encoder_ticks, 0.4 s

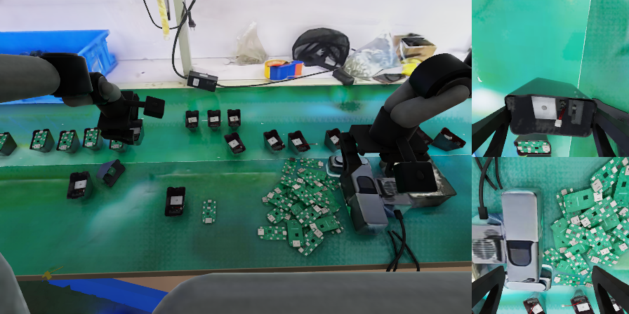R joints -30 86 -19 -140 -10 -49 -88, 356 -195 160, 0 -3 -100, 3 100 -3, 78. L joints -76 63 -80 -90 7 18 -47, 543 332 116, 32 1 -95, -95 -4 -32, 72. Torso joints 499. Base. Camera 65 58 505, 69 0 -72, 0 -100 -1
1710,3026,1831,451,1936,1496,1046,78,1186,2762,1135,1024,2123,2254,1517,72,499,0,0,2048

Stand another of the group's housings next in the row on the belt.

1710,3026,1831,451,1936,1496,1046,78,1257,2509,1294,1320,2020,2225,1421,55,499,0,0,2048
